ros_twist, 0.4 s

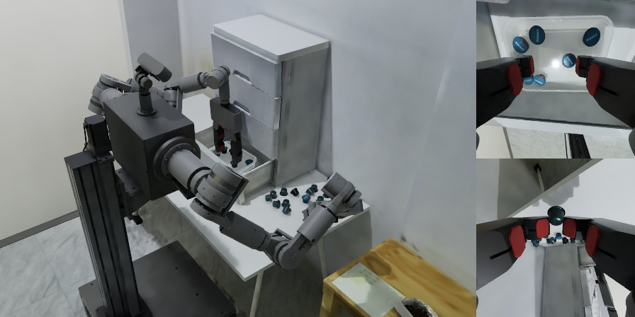R 552 -335 69, 34 57 -75, -85 52 1, 3. L 496 241 85, 8 3 -100, 3 -100 -3, 106. Camera -550 -1267 1316, 49 67 -56, 81 -59 0

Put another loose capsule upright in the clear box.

right_twist: {linear: {x: 0.000, y: 0.000, z: 0.000}, angular: {x: 0.00, y: 0.00, z: 0.00}}
right_gripper: {position: 0.000}
left_twist: {linear: {x: 0.006, y: -0.073, z: -0.022}, angular: {x: 0.08, y: 0.01, z: 0.02}}
left_gripper: {position: 0.106}
